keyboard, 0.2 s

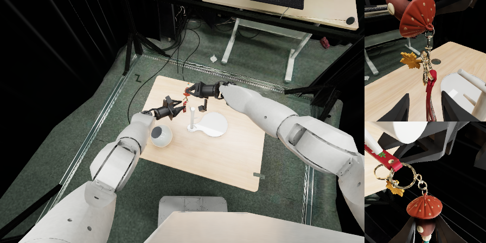R 25 787 511, -84 46 29, -53 -81 -25, 23. L -13 872 478, 86 20 47, 48 0 -87, 36. Base. Camera 1064, -1 92 40, 100 1 0

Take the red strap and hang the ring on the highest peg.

R> x23 L> d2 f5
